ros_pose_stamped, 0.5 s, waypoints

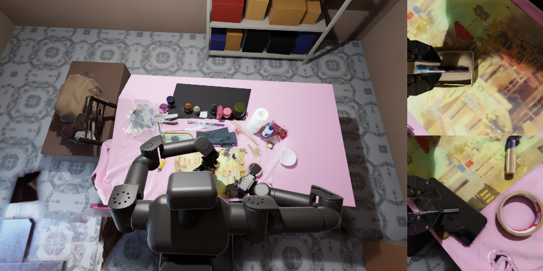R 149 -263 75, 0 0 -100, -58 -81 0, 23. L 276 -70 49, 0 0 -100, 68 73 0, 19. Camera 45 -43 1295, 33 2 -94, 6 -100 0
right_pose: {position: {x: 0.1491, y: -0.2633, z: 0.0747}, orientation: {x: -0.952, y: 0.306, z: -0.001, w: 0.002}}
right_gripper: {position: 0.0228}
left_pose: {position: {x: 0.2755, y: -0.0704, z: 0.0485}, orientation: {x: -0.366, y: -0.930, z: 0.000, w: 0.000}}
left_gripper: {position: 0.0191}

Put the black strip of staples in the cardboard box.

right_pose: {position: {x: 0.1493, y: -0.2632, z: 0.0744}, orientation: {x: -0.952, y: 0.306, z: 0.000, w: 0.002}}
right_gripper: {position: 0.0226}
left_pose: {position: {x: 0.2678, y: -0.0821, z: 0.0399}, orientation: {x: -0.363, y: -0.932, z: 0.002, w: 0.002}}
left_gripper: {position: 0.0514}
